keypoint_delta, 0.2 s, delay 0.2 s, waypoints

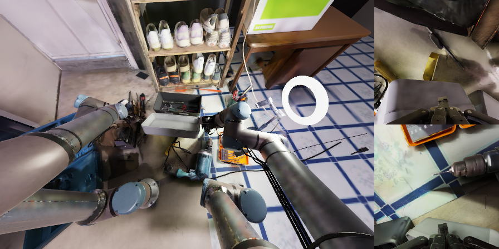R 102 623 317, -35 91 24, -47 5 -88, 0. L -344 624 373, 66 75 8, -39 25 89, 0. Camera 770, -2 88 47, 100 3 0

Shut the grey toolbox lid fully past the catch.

R489515501503500503499500495 L512519499501500495497502503
